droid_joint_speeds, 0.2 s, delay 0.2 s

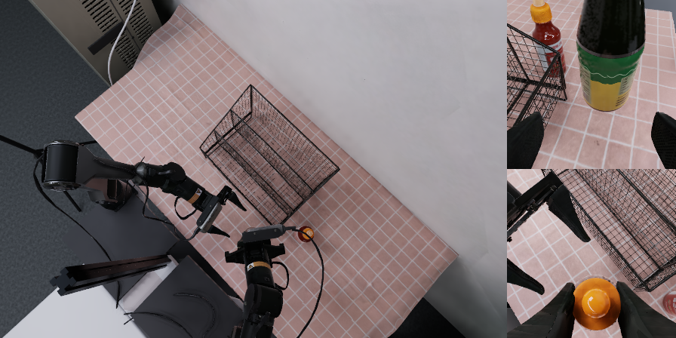R joints 29 60 -50 17 50 -30, 206 -113 236, 34 47 -81, 80 -60 -1, 30. L joints -43 89 -35 66 -36 -46, 200 -43 149, 18 -85 -49, -98 -22 1, 80. Camera 195 -129 1066, 16 16 -97, 70 -71 0

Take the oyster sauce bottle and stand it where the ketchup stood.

[0.12, 0.12, -0.07, 0.03, -0.02, -0.06, 0.84, 0.01, 0.01, -0.01, 0.01, -0.02, -0.02, 0.20]
